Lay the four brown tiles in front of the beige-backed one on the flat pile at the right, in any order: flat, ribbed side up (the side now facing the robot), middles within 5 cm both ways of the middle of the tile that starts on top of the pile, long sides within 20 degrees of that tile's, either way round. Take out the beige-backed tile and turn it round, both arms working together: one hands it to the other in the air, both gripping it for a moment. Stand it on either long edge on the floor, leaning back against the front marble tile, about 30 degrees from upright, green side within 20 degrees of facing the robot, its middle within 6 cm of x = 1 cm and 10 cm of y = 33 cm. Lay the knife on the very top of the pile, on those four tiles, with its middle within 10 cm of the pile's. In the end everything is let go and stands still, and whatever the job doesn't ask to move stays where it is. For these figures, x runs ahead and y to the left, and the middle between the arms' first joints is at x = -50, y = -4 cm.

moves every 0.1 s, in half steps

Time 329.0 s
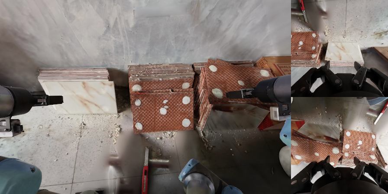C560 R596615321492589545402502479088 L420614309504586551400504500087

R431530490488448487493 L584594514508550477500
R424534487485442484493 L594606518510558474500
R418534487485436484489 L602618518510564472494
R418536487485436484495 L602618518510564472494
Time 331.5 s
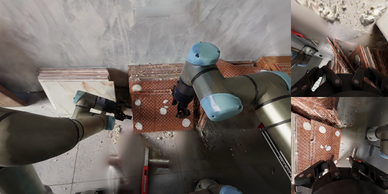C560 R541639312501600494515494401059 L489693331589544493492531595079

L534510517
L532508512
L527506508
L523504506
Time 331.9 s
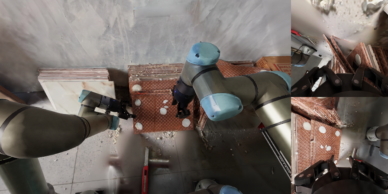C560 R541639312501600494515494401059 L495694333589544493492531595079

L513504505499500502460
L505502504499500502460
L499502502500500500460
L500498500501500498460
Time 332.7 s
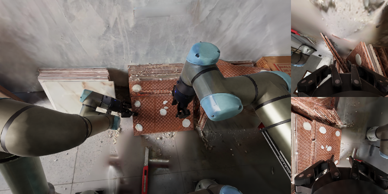C560 R541639312501600494515494401059 L496695334589544493492532595042

hold
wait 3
L500494496504500501490
L501488492
L501472481510500502490
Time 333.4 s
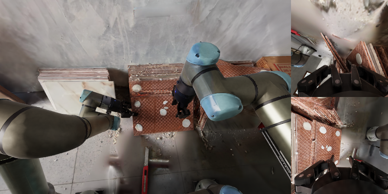C560 R541639312501600494515494401059 L496694333589545493492530595042

L503462475513498500490
L505452463517498500490
L504452459516498502460
L505454451516498502461
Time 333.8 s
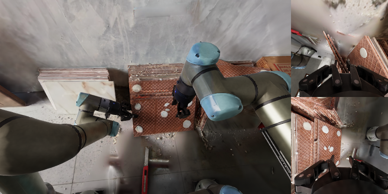C560 R541639312501600494515494401059 L496686327589546499491521597036

L505458446516498502463
L506464443517498500465
L506466443517498500467
L507472441516498502469
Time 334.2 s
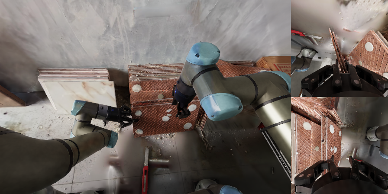C560 R541639312501600494515494401059 L497680317588547505489510599027

L506476438516498502471
L505482440516498502474
L506486444515498501476
L504492461510498502478
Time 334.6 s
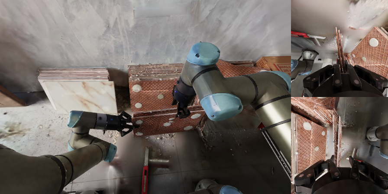C560 R541639312501600494515494401059 L498677307588547510488500599020

L502494471506498500479
L500496487503498499480
L501498492500500500480
hold
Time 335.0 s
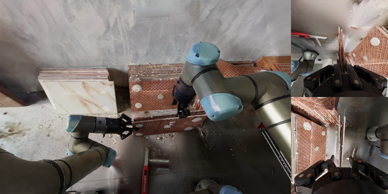C560 R541639312501600494515494401059 L498677304587547512487498599019

hold
hold
hold
R498514499
R498530499503500499500
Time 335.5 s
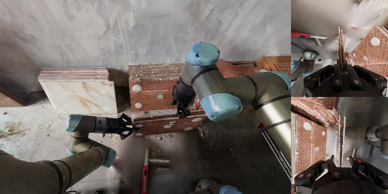C560 R540640312501600495515495401059 L498677304587547512487498599019

R495562496504498500500
R494582493
R495586492502498501492
R496578494502498501492
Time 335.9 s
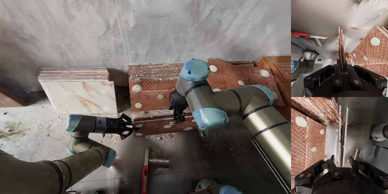C560 R540653312501600497516497401055 L498677304587547512487498599019

R498570495502498501484 L501502498
R498566495500498500492
R500554496500500500487 L501504498500500500514
R499546497500500500495 L501506498500500500511
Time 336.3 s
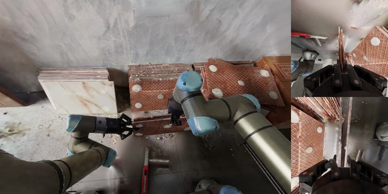C560 R539664311501600498517498401040 L498677304588547512488498599021

R501526498500500500491 L501506498500500500523
R501512498 L500504500500500500518
R501500498498500499480 L487492500500500500521
R500498500500500500483 L475484497500500500512
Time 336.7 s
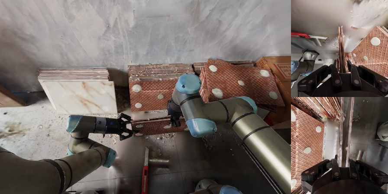C560 R540667311501600497517497401028 L498676304588547512488498599046

R500496500500500500466 L449470494500500500510
R501496498500500500479 L433464490
R501496498500500500481 L425462489
R500496500500500500481 L431466491
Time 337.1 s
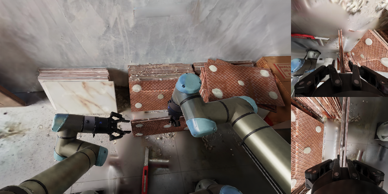C560 R540666311501600497517497402019 L486670302588547512488498599052

R499496502500500500481 L459480496
R499496502 L481490499
R499496502
R499496502
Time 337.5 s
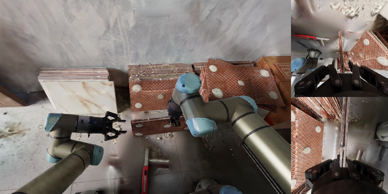C560 R540666311501600497517497402018 L483668302588546512488498599052

hold
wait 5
R498486499502502501490 L488492498
R498472499502504501490 L475484497
R497438497504512501490 L448462496499500502500
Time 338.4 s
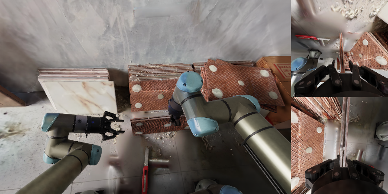C560 R539663311500600498515498401018 L480667301588547512488498599052

R495414496504516501490 L429450495499500504500
R492374493504536500490 L423432495500500513500
R492354493503552499490 L431430496499500521500
R495338490503572499490 L446428497497502531500
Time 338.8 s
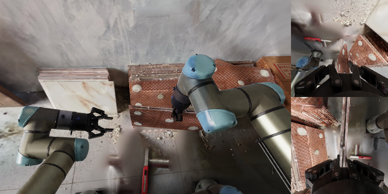C560 R538640310500600500491500400018 L467655301583555511488498599052

R497338490500580500490 L454430498496502535500
R510342495500590500490 L460430498495502537500
R523350502500594500490 L461430501496502539500
R548372514500596500490 L460430500496502539495
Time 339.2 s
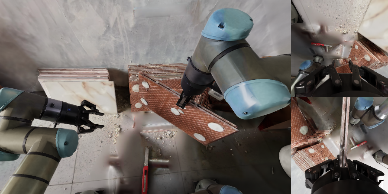C560 R541612309500600500439500421018 L459643301568573508489499599052

R561386520500596500490 L461430501496502539495
R579406529500596500490 L460430498495502537494
R586414532500596500490 L462432499495502537500
R602430536499596502490 L460430498495502537500
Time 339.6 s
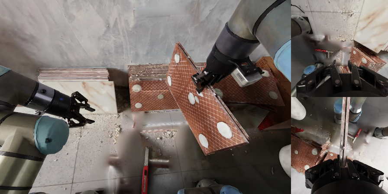C560 R555594314500600501405500469018 L452630300549587505491499600046

R610436538500598504490 L462430499494502538500
R623454543502596505490 L468442501495502530500
R633462549504596506490 L476456502497502525500
R647480552504594508490 L489480500498500512500
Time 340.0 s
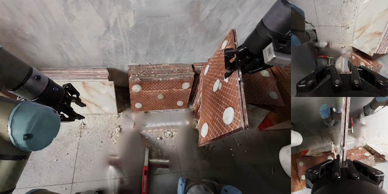C560 R574586320498600502402498522018 L446621300533594503492500600046

R653486554505594508490 L497492501500500506500
R656496556505592508490 L502502501
R658498558506590507490
R656500562507590509490
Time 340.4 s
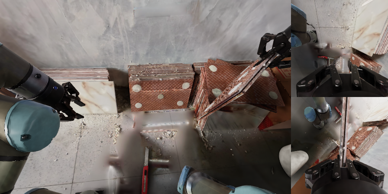C560 R605584331496600509436491577018 L446619300531595503492500600046

R655502566507588509490
R643508587514580509490
R630514604518572509490
R602522627525558507490
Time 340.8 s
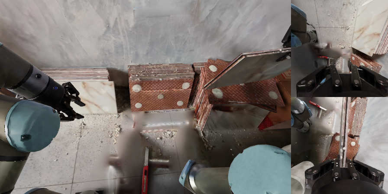C560 R630585347498598519481481596018 L446619300531595503492500600046

R588526637528550506490
R564528628526536503490
R553528609523530502490
R533530572515518501490
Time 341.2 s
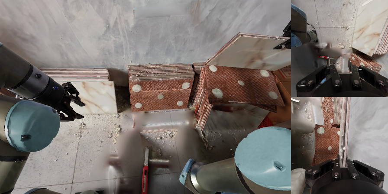C560 R642589368502594535504465594018 L446619300531595503492500600046

R521534548510512502490
R506538517
R503534510
R499526502
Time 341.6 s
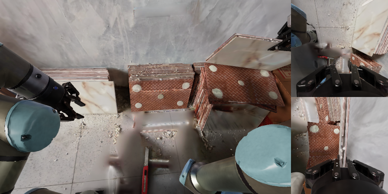C560 R643596372503593537507463593019 L446619300531595503492500600046

R499514502
R499508502501498498519
R502506501500500500519
R502504501500500500519
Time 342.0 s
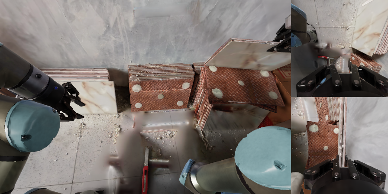C560 R643596372503593538507462592030 L446619300531595503492500600046

R500506500499500502513
R500506500
R500506500
R500506500
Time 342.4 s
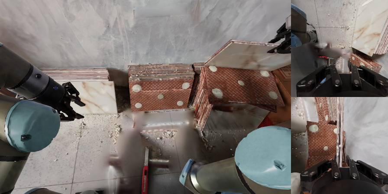C560 R643596372503593538507462592038 L446619300531595503492500600046

R500504500
R500504500
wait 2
R500502487509500499500
R500502472518500498500
R497506439537500497509
R494506419551500495509
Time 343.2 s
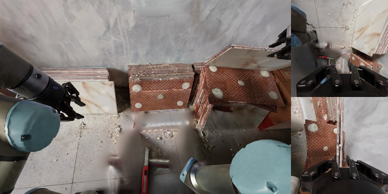C560 R643598366503586550507450586042 L446619300531595503492500600046

R491526403553500494510
R492536407549500495500
R493558414537500497500
R493566421531500497500
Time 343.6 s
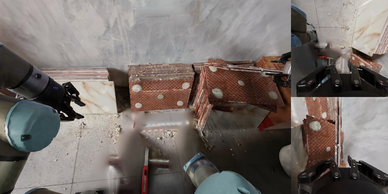C560 R642607349505569572505428569048 L446619300531595503492500600046

R495578432518500498500
R494586440510500497500
R496590454
R496592460
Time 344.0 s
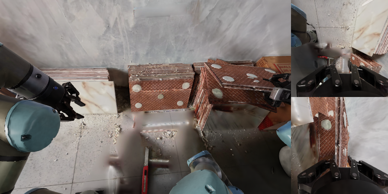C560 R641623339506565576505424564048 L446619300531595503492500600046

R497586469
R497582473
R498566482
R500556487
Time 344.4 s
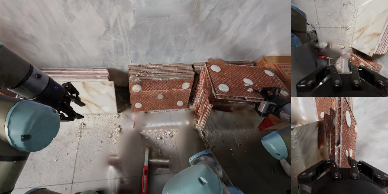C560 R640638334506565576505424564048 L446619300531595503492500600046

R499536485
R499528478
R499512474
R498508471
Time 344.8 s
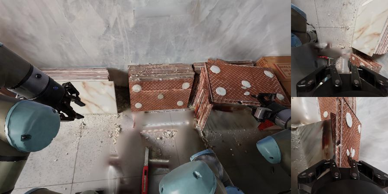C560 R640644330506565576505424564048 L446619300531595503492500600046

R497498469
R498496465
R498498476
R500500489
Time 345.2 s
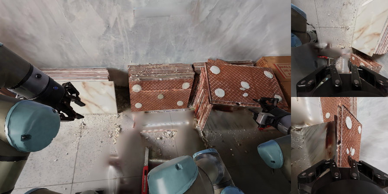C560 R640643325506564576505423564048 L446619300531595503492500600046

hold
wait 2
R495486496
R489474490497500501500
R471444481496498500493
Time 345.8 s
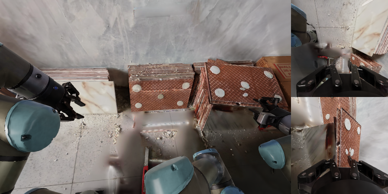C560 R638641324505565576505424565048 L446619300531595503492500600046

R458426474494498500493
R420424485492496499492
R394438499490496498500
R363454518489494500500
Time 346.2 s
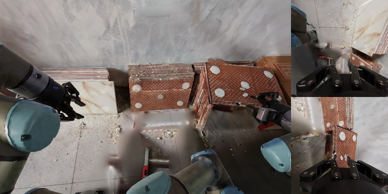C560 R624629322504569572503428569040 L446619300531595503492500600046

R355460523489494500500
R348474536491494501500
R348484542492494499500
R353502552492494499500
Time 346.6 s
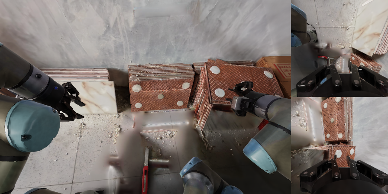C560 R600625328501573569501431573040 L446619300531595503492500600046

R353510559492494499500
R360528568493494502500
R364538573494494500500
R373550577494496500500
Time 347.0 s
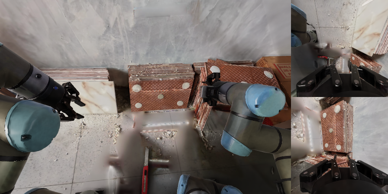C560 R571630341498576565498435576040 L446619300531595503492500600046

R373552579494496500500
R375554579496496500500
R374554581496494500500
R386558577496494499500
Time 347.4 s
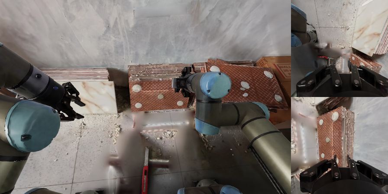C560 R549640355496578562496438578040 L446619300531595503492500600046

R401560572
R427562558498496499500
R445562550
R466558541
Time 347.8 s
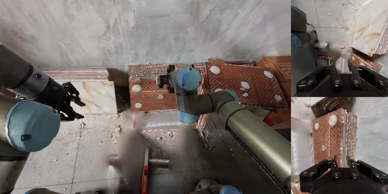C560 R536651366495579561494439579040 L446619300531595503492500600046

R472556536500498500500
R479544528
R483536523
R489518513
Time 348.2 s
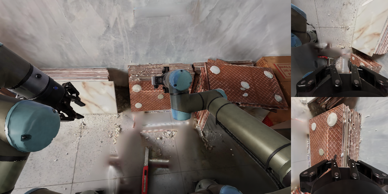C560 R532658370495579561493439579040 L446619300531595503492500600046

R495508507
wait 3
R500506500
R498514499
R498518499
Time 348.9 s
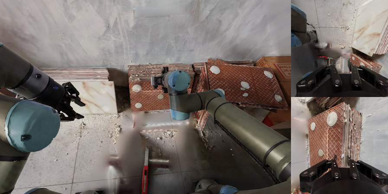C560 R532661371495579561493439579040 L446619300531595503492500600046

R499516497
R500512496
R500510494
R500510494
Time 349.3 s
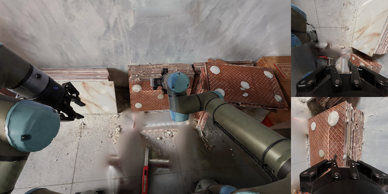C560 R531662371495579561493439579040 L446619300531595503492500600046

R501510492
R501506492
R502506490
R502504484
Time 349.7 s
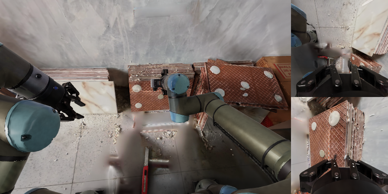C560 R532663370495578562493438578040 L446619300531595503492500600046

R503504480
R504500465
R506496455
R507494441
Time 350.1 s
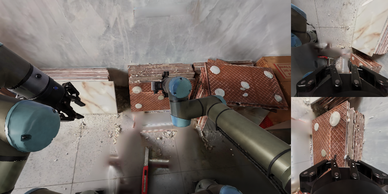C560 R532661364495578562493438578040 L446619300531595503492500600046

R506494436
R507496428
R506498426
R507500424
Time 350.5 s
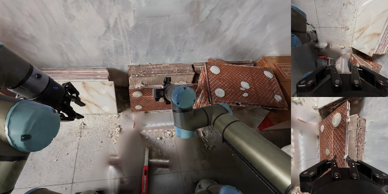C560 R533659353495578562493438578040 L446619300531595503492500600046

R507502428
R506502438
R506500449
R504494467
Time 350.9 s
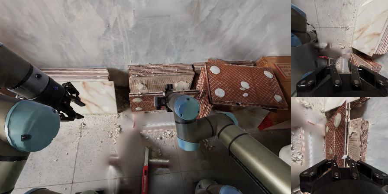C560 R534658342495579561493439579040 L446619300531595503492500600046

R503488480
R500488496490498498500
R499492504481498499500
R498502512463498497500
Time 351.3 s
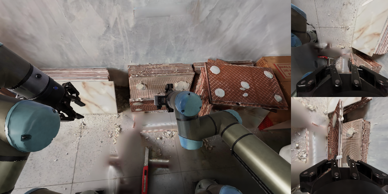C560 R534657341495584554492445583040 L446619300531595503492500600046

R500516513450500496500
R500534511443500494500
R502552505440500495500
R501550503451500495500
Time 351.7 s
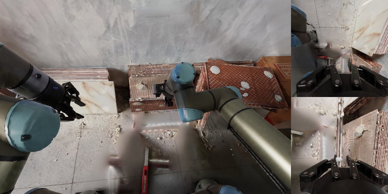C560 R534663343498597523490477597040 L446619300531595503492500600046

R501536503461500496500
R499516502482500498477
R502506501492500499477
R500498500500500500460
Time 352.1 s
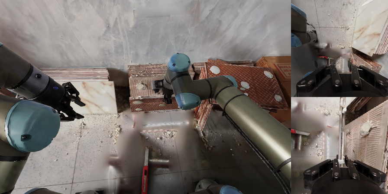C560 R534667343499599510490490599021 L446619300531595503492500600046

R501496498500500500475
R500496500500500500483
R500496500500500500484
R500494500502500501484
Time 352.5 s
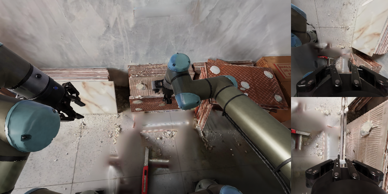C560 R534667343499600510490490599016 L446619300531595503492500600046

R500494500
R499496502
R501496503
R501496503
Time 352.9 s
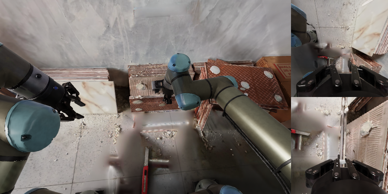C560 R534667343499599510490490599016 L446619300531595503492500600046

R501496503
hold
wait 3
R498486493498502499490
R497474484
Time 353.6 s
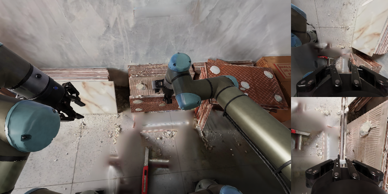C560 R534665342499599510491490599016 L446619300531595503492500600046

R493444461494506500490
R490424447494508500490
R491388426491524501490
R493372416491534501490
